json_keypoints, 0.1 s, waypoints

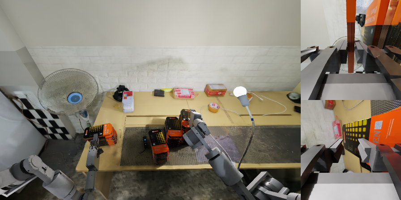R 713 -277 245, 78 -13 -62, -60 13 -79, 33. L 601 361 159, 98 19 1, 2 -4 -100, 15. Base. Camera 103 0 920, 76 0 -65, 0 -100 0
{"right": {"points": [620.3, -261.5, 318.9, 729.4, -280.0, 265.5, 697.5, -273.2, 224.0]}, "left": {"points": [483.3, 337.7, 157.6, 601.3, 360.3, 141.4, 600.7, 361.8, 175.8]}, "base": [0.0, 0.0, 0.000]}

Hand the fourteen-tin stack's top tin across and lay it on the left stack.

{"right": {"points": [617.9, -262.2, 316.5, 727.7, -279.9, 264.0, 695.1, -273.4, 221.5]}, "left": {"points": [483.3, 337.8, 153.9, 601.2, 360.6, 144.6, 600.9, 361.5, 164.6]}}
